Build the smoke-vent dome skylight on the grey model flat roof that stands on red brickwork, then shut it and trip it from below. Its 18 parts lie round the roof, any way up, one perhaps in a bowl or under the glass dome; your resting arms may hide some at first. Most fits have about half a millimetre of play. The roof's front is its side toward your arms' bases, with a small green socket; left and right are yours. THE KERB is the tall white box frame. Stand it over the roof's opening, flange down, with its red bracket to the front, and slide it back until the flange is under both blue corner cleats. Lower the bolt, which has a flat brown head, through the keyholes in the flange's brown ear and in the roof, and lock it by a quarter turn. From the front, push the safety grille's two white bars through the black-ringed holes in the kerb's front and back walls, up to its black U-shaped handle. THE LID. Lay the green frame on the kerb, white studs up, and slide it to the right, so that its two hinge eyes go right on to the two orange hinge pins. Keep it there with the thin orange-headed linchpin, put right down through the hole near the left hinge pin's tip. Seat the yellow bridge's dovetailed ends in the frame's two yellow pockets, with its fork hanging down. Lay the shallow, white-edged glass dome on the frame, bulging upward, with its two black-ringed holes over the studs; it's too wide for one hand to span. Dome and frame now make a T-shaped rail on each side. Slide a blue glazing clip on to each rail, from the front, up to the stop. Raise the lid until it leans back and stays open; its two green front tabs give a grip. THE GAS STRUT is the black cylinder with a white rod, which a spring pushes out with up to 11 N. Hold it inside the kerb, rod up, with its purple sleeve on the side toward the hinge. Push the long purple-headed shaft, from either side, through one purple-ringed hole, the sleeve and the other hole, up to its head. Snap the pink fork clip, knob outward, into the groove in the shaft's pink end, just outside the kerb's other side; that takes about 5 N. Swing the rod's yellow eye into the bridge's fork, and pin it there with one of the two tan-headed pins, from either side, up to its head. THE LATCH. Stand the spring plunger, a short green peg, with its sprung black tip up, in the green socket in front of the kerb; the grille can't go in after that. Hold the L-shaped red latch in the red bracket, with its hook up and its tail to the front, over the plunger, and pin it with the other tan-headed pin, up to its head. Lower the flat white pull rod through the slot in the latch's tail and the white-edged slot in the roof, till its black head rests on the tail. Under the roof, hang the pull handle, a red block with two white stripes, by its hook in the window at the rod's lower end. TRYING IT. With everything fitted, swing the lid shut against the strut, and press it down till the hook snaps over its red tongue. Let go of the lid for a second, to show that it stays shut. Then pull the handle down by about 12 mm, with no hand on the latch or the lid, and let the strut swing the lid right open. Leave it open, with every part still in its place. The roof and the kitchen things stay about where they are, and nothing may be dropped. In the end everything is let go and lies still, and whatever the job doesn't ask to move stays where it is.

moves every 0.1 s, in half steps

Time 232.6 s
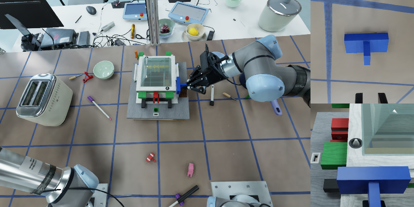C566 R524641329430571502503499600010 L268669266515571431598500521018

R500500533
R500500538
R502500529
R501500521
